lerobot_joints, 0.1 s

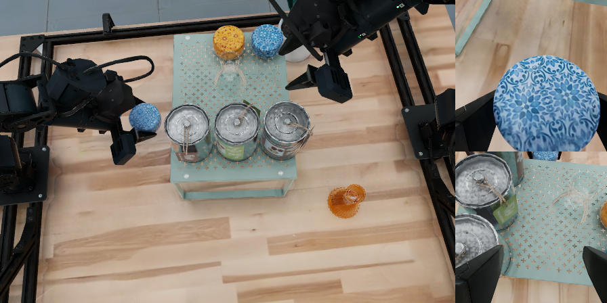R joints -11 80 84 -56 -8 -9, 55 -103 275, -1 61 -79, 100 2 0, 62. L joints 16 60 26 -9 4 2, 72 168 102, 14 -70 -70, -98 -20 1, 64. Camera -263 24 775, 35 -2 -94, -10 -99 -2
{"right_j1.pos": -10.8, "right_j2.pos": 80.3, "right_j3.pos": 83.5, "right_j4.pos": -55.8, "right_j5.pos": -8.1, "right_j6.pos": -9.2, "right_grip.pos": 77, "left_j1.pos": 15.8, "left_j2.pos": 59.6, "left_j3.pos": 25.6, "left_j4.pos": -8.8, "left_j5.pos": 4.0, "left_j6.pos": 2.2, "left_grip.pos": 80}

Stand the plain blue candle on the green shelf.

{"right_j1.pos": -2.6, "right_j2.pos": 68.5, "right_j3.pos": 73.8, "right_j4.pos": -57.3, "right_j5.pos": -4.0, "right_j6.pos": -2.9, "right_grip.pos": 78, "left_j1.pos": 24.1, "left_j2.pos": 58.0, "left_j3.pos": 35.3, "left_j4.pos": -20.7, "left_j5.pos": 9.1, "left_j6.pos": 7.9, "left_grip.pos": 29}
